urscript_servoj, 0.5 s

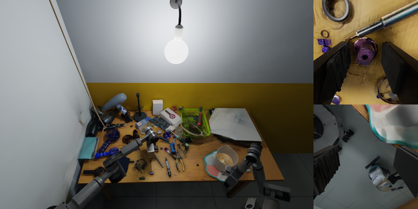R joints 130 -46 -70 -112 81 148 10, 281 -448 115, 0 1 -100, 66 -75 0, 72. L joints 2 106 -54 -31 -50 97 23, 490 44 25, 0 -4 -100, -98 -17 0, 40. Camera -89 16 1133, 70 -1 -71, 1 -100 2
servoj([2.2703, -0.8107, -1.2247, -1.9500, 1.4200, 2.5817, 0.1751]) # right
rq_move(0) # right
servoj([0.0303, 1.8419, -0.9463, -0.5343, -0.8721, 1.6874, 0.3988]) # left
rq_move(114) # left

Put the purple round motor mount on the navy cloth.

servoj([0.0319, 1.8419, -0.9448, -0.5344, -0.8721, 1.6830, 0.3987]) # left
rq_move(216) # left
